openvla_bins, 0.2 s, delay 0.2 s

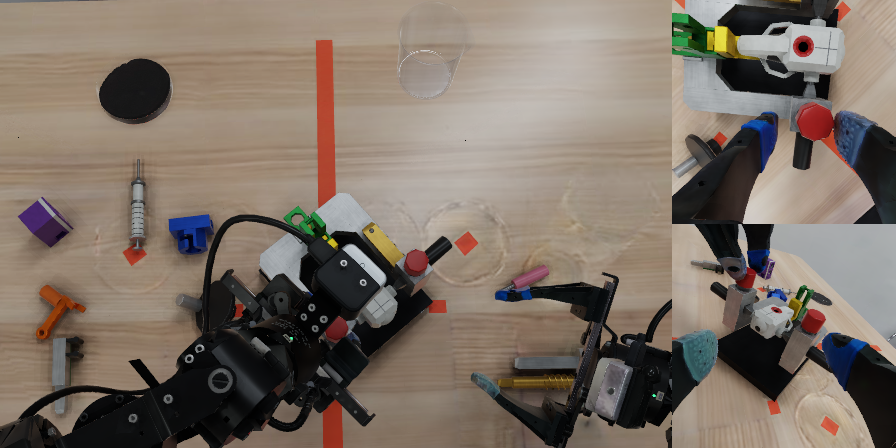R 136 100 684, -95 -30 11, 29 -96 -3, 69. L -4 92 699, 35 -8 94, 71 68 -21, 35. Camera 816, 0 -30 -95

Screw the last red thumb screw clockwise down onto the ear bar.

128 128 128 128 128 128 188 128 127 128 128 118 102 96
